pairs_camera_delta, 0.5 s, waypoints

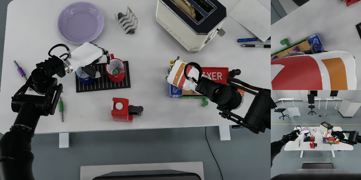R 152 -23 966, -2 28 96, -90 -42 11, 4, tips -49 116 192, -56 145 211, -55 106 159, -75 108 152, -96 111 146. L -105 -81 1001, 75 41 52, 35 -91 21, 31, tips 34 110 188, 39 174 197, 42 129 142, 58 138 132, 77 146 123. Camera 1075, 0 -26 -97

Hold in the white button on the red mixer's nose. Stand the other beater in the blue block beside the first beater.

R: position x=+0 y=+2 z=+14 rotation rx=+0.2 ry=+0.0 rz=+0.0 grip=-4 thumb thumb_x=+0 thumb_y=+0 thumb_z=+0 index index_x=+0 index_y=+0 index_z=+0 | L: grip=-2 thumb thumb_x=+0 thumb_y=+1 thumb_z=+0 index index_x=+0 index_y=-1 index_z=+0 ring ring_x=+0 ring_y=+0 ring_z=+0
